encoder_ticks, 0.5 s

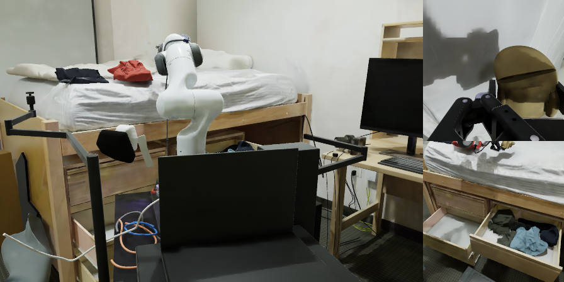R joints 5 46 -21 -58 28 160 61, 939 -141 55, 85 -12 -52, 53 15 83, 65. Camera -1263 260 133, 94 -25 -24, -26 -97 0
2100,2576,1808,1393,2363,3870,2745,65

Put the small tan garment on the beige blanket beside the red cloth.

2088,2637,1818,1450,2371,3908,2758,24
